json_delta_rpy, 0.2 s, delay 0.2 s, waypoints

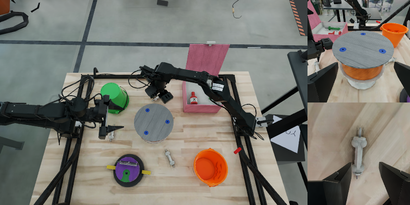R 227 -10 59, 9 7 -99, 82 56 12, 37. L 7 159 231, 3 -94 -34, -100 -3 0, 79. Camera -254 5 919, 44 1 -90, -1 -100 -2

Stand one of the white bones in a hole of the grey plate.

{"right": {"position": {"x": -5.0, "y": 0.0, "z": -20.0}, "rotation": {"roll": 0.1, "pitch": -0.1, "yaw": 0.0}, "grip": 0.33}, "left": {"rotation": {"roll": -0.3, "pitch": -0.8, "yaw": -0.3}, "grip": 1.00}}
